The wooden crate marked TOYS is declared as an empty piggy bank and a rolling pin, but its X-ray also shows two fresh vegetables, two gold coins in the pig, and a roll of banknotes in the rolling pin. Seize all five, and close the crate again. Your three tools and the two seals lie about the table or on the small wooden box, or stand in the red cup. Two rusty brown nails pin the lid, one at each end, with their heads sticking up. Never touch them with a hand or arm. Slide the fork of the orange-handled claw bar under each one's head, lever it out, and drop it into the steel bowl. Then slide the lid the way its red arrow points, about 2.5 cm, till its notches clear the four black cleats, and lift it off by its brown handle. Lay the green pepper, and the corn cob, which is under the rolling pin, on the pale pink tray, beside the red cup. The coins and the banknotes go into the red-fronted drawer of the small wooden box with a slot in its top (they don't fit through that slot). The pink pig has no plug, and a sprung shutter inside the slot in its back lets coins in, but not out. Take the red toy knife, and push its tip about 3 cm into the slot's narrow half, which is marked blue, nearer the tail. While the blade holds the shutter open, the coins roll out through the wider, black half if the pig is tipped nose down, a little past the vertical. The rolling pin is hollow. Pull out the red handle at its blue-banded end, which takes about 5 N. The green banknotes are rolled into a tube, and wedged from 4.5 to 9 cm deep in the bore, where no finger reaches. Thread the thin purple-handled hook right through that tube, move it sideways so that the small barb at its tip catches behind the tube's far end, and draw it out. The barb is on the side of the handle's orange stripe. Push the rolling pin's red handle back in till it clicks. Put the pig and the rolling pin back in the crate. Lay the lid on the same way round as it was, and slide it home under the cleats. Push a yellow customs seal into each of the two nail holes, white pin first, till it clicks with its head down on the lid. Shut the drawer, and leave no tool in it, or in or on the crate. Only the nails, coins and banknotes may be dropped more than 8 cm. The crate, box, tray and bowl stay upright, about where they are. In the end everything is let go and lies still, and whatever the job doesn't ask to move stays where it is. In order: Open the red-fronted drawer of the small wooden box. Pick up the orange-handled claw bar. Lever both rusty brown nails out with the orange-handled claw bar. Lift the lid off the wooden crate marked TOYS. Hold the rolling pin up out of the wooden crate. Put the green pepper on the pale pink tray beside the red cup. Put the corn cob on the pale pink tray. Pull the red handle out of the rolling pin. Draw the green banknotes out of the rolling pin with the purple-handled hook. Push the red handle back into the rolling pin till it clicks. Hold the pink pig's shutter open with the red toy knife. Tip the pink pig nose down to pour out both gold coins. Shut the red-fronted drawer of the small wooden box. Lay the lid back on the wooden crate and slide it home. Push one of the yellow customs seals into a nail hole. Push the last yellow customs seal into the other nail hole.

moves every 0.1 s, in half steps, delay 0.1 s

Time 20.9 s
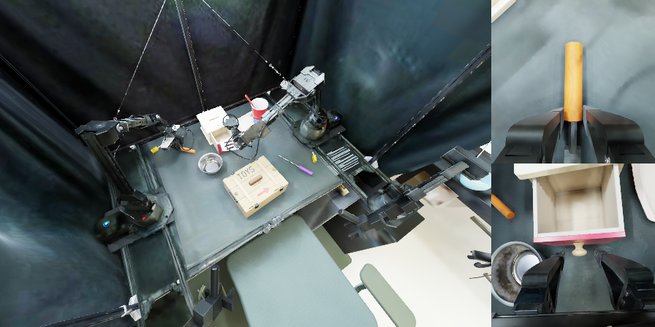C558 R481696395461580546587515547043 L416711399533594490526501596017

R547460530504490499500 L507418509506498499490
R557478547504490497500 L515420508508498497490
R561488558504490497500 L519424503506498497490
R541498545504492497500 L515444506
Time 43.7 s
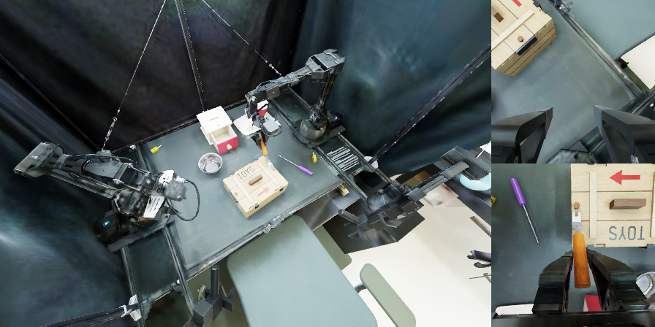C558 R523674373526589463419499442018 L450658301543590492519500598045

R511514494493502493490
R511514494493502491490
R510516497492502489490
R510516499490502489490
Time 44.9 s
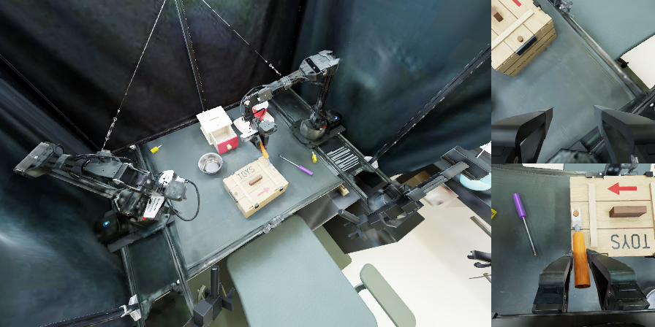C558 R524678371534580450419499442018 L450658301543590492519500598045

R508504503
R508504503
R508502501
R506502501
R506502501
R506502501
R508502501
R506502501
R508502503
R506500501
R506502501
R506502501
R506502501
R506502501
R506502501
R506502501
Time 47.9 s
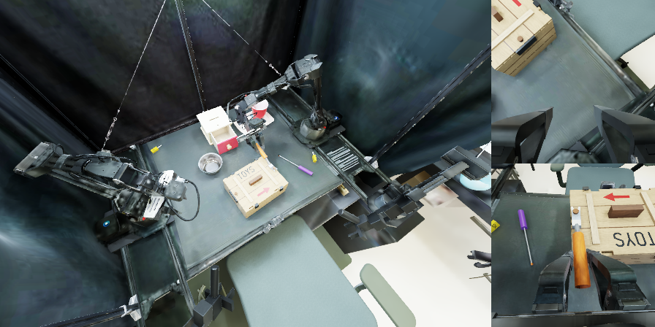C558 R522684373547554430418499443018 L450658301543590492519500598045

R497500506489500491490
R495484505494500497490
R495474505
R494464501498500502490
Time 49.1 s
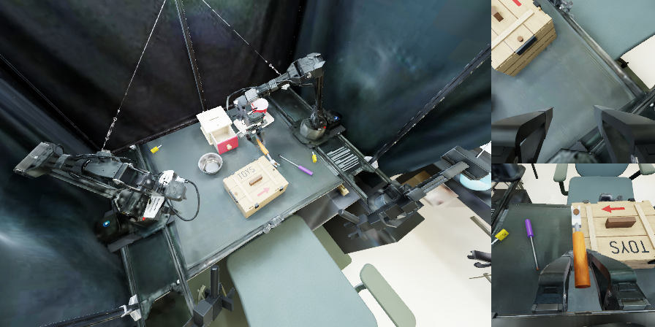C558 R523676373549552430418500443018 L450658301543590492519500598045

R496488499
R498488498
R498488498
R498490498
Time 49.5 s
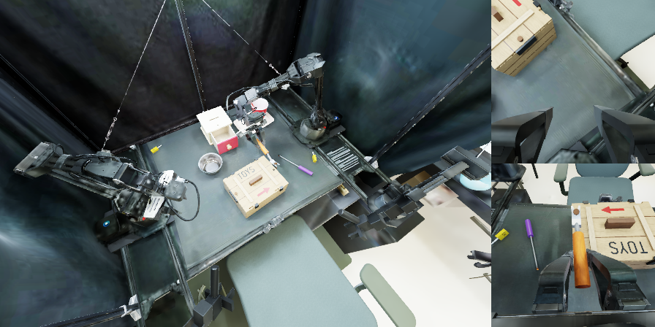C558 R523675373549552430418500443018 L450658301543590492519500598045

R498490498
R498490498
R498490498
R498490498
R498492500
R500496500
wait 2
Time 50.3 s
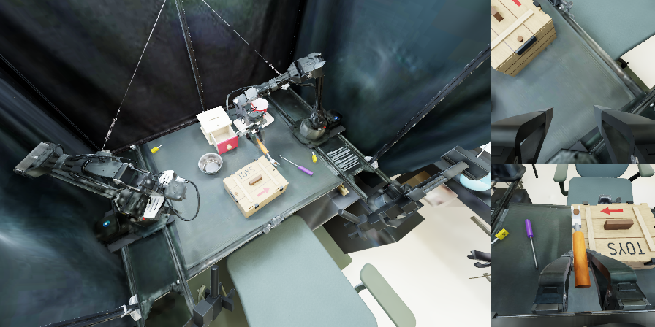C558 R523674373549552430418499442018 L450658301543590492519500598045

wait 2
R485504506502518498490
R470506514504536497490
R460510520506546497490
R455510524506550497490
R453510523506550499490
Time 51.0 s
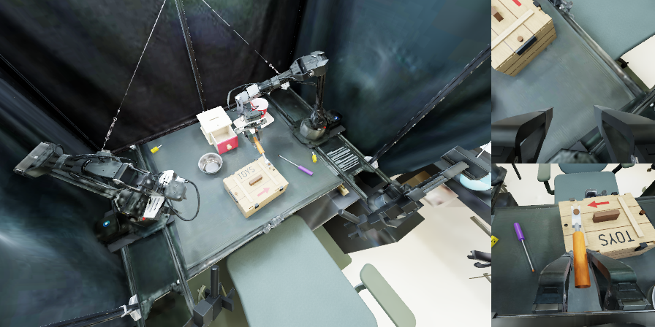C558 R517674374535554424409500459018 L450658301543590492519500598045

R454510521504548499490
R455512523504548497490
R455512523504550497490
R453512525504550497490
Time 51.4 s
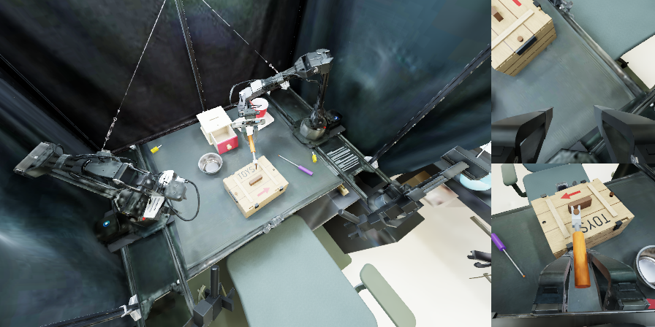C558 R509675377512557419401501486018 L450658301543590492519500598045

R453510523504548497490
R453512525504548499490
R453512525504550499490
R453512525506550497490
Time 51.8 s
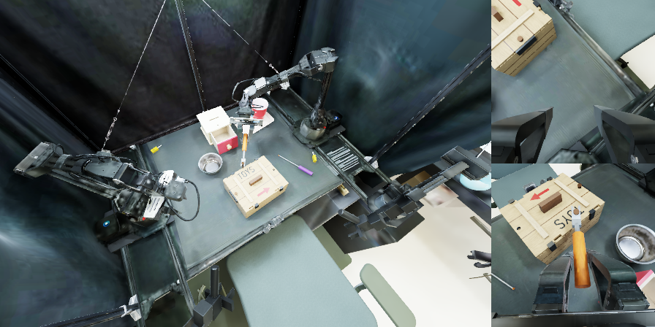C558 R500676379489559420401501514018 L450658301543590492519500598045

R455514523506548497490
R458514520506546499490
R458514518506546499490
R458514518504546499490
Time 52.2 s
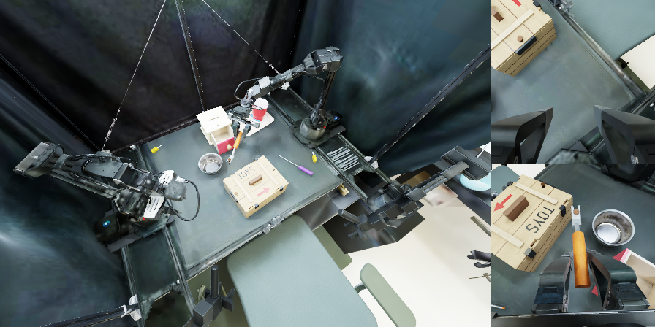C558 R491677383467561428409500543018 L450658301543590492519500598045

R458514520504546497490
R457514522506546497490
R457514522508546499490
R464516517515534492490
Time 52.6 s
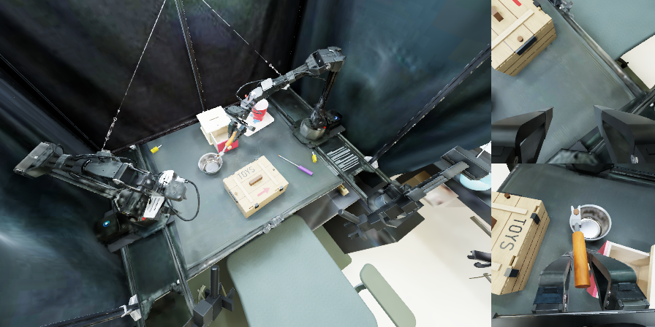C558 R483678387449563442425501567018 L450658301543590492519500598045

R471518510522524485490
R470506500529512478490
R471502496533502473490
R475496493536496471490
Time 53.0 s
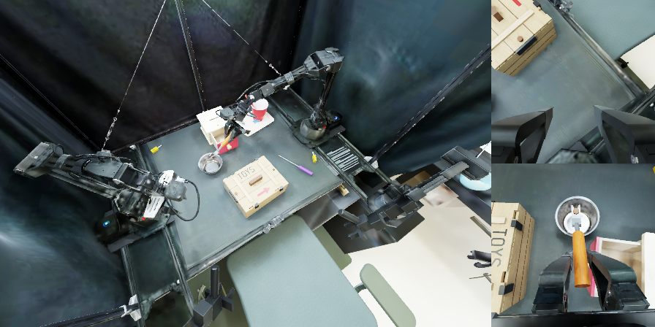C558 R478679387449575457437502578018 L450658301543590492519500598045

R473492494536496469490
R471486492536496469490
R472486490536498467490
R472484490534498467490
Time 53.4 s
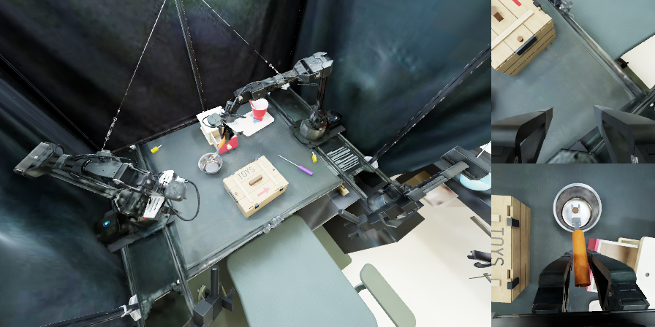C558 R475677385468591473436500577018 L450658301543590492519500598045

R472482488534498467490
R472482488532500467490
R472480488532500467490
R483486492522500481490
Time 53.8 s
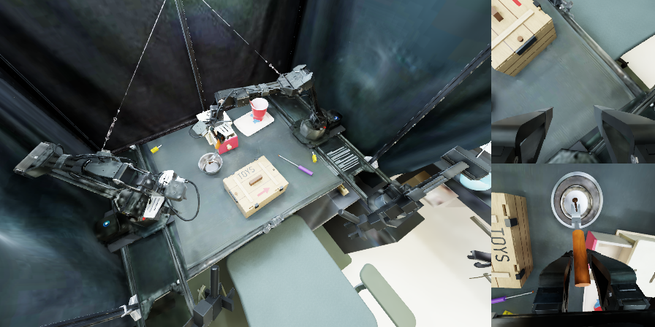C558 R471674382489599491435500576018 L450658301543590492519500598045

R492494501511500492490
R490494503
R491498505
R493500505
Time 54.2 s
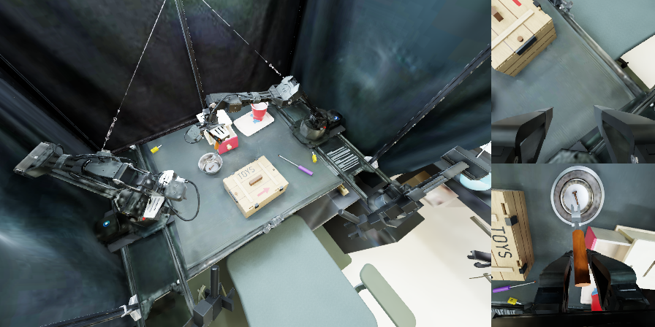C558 R471673381497600498435499576018 L450658301543590492519500598045

R493500505
R493500505
R493498505
R493498505
R493500505
R493498505
R493498505
R493500505
R493500505
R493500505
R493498505
R493500505
R493498505
R493500505
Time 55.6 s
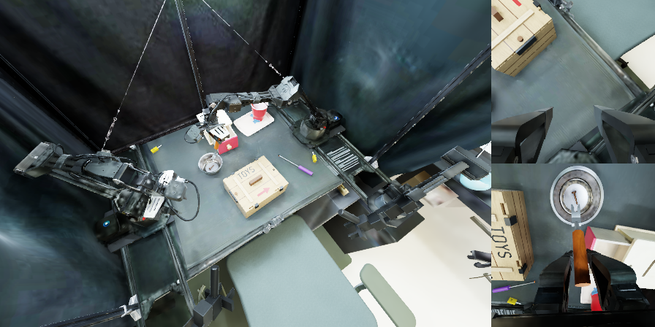C558 R471673381497600498435499576018 L450658301543590492519500598045

R494498503
R494498503
R493498505
R494500503
R494500503
R494498503
R508482487495486505490
R520464471491472507490
R532452455487462508490
R535452449485460508490
R535466449485460508490
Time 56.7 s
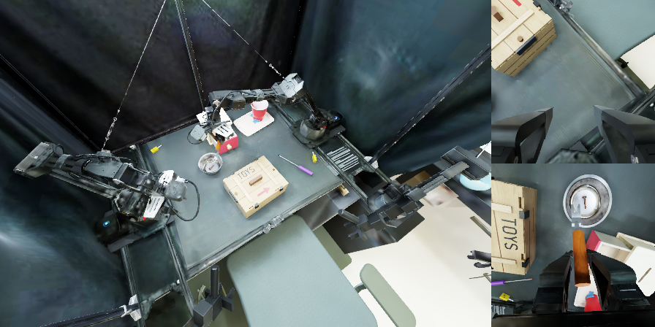C558 R474669376495600492424501564018 L450658301543590492519500598045

R534476453485460508490
R534482453485460508490
R533486451485460508490
R535490451485460508490
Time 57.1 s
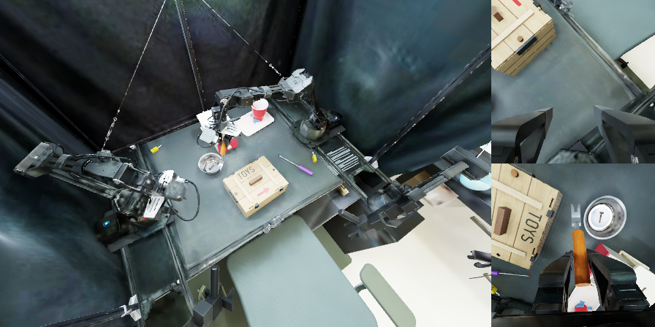C558 R480665368494598482410502543018 L450658301543590492519500598045

R535490451485460508490
R535490451485460506490
R535490451485462506490
R535490451485462508490
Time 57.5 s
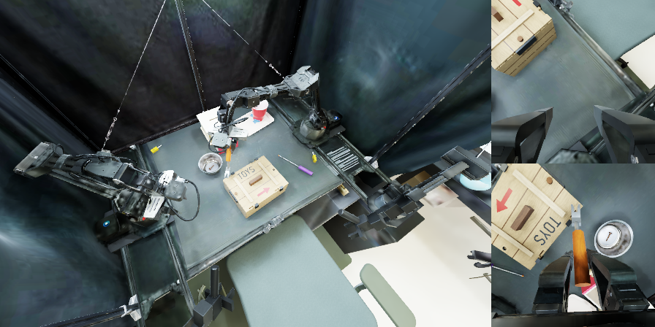C558 R485664359496596472402501520018 L450658301543590492519500598045

R534490453485462508490
R524492466489474506490
R515508480494488501490
R507520489496494501490
